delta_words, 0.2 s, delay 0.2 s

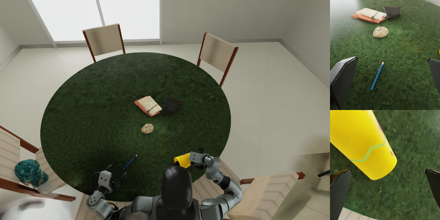R 207 902 374, -30 80 51, 25 -45 86, 82. L -217 810 263, 37 27 89, 93 -2 -38, 82. Camera 1030, 2 78 63, 100 -2 0

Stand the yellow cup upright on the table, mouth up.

R left 14 down 7 tipnear 5 ccw 12 tipright 14
